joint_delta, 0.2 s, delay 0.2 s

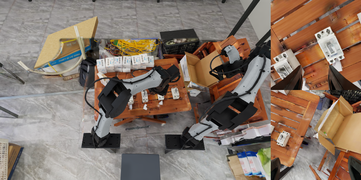R joints -40 95 102 -83 -33 -66, 314 -370 264, 50 30 -81, 51 -86 0, 98. L joints -52 114 91 -58 -10 -32, 276 -80 86, 24 -2 -97, -33 -94 -6, 38. Camera -136 36 883, 46 1 -89, 2 -100 0

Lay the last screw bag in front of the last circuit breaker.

R500500500500500500501 L624507560477586862501
